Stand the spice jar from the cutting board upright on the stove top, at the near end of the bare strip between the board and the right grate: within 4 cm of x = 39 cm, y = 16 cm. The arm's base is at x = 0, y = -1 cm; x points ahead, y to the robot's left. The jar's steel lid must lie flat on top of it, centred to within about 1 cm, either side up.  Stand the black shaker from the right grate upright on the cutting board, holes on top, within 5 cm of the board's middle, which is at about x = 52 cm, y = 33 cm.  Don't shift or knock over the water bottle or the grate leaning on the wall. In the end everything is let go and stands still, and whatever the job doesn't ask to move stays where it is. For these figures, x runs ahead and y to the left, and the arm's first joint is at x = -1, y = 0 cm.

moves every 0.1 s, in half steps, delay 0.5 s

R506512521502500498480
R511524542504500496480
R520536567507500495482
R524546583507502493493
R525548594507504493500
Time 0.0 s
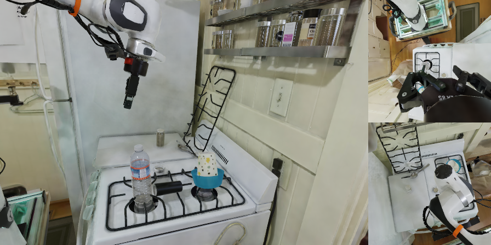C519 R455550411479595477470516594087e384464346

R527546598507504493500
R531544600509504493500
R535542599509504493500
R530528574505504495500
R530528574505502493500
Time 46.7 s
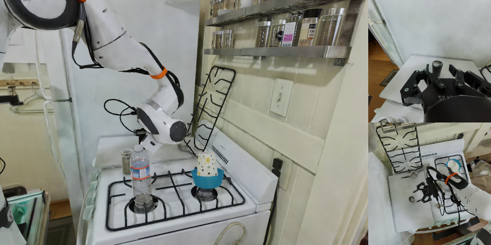C519 R459591470452534581587504549067e426480367

hold
hold
hold
hold
hold
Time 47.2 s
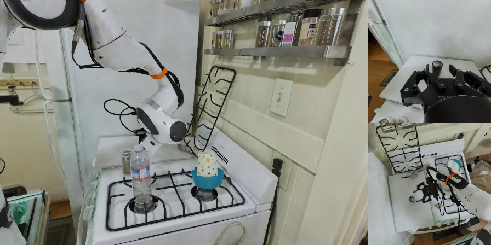C519 R459591470452534581587504549067e426480367

hold
hold
hold
hold
hold
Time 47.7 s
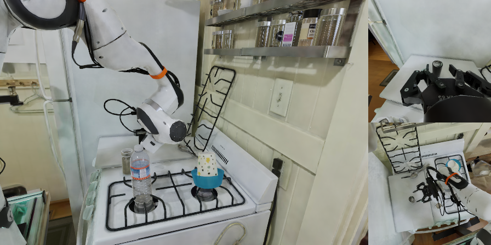C519 R459591470452534581587504549067e426480367

done
